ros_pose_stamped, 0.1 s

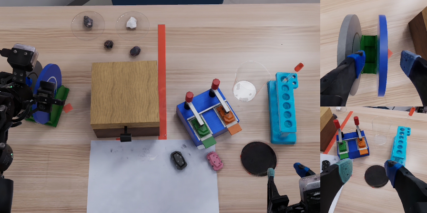R 181 -220 191, 91 17 -38, 19 -98 1, 44. L 384 263 134, 60 -15 -79, -24 -97 0, 45. Camera 29 10 901, 36 0 -93, -1 -100 0
right_pose: {position: {x: 0.1807, y: -0.2202, z: 0.1913}, orientation: {x: -0.825, y: -0.083, z: -0.557, w: 0.050}}
right_gripper: {position: 0.0436}
left_pose: {position: {x: 0.3836, y: 0.2634, z: 0.1343}, orientation: {x: 0.938, y: -0.115, z: 0.325, w: 0.038}}
left_gripper: {position: 0.0455}

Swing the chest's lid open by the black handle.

right_pose: {position: {x: 0.1807, y: -0.2199, z: 0.1914}, orientation: {x: -0.825, y: -0.082, z: -0.556, w: 0.050}}
right_gripper: {position: 0.0446}
left_pose: {position: {x: 0.3738, y: 0.2649, z: 0.1454}, orientation: {x: 0.938, y: -0.116, z: 0.323, w: 0.039}}
left_gripper: {position: 0.0463}
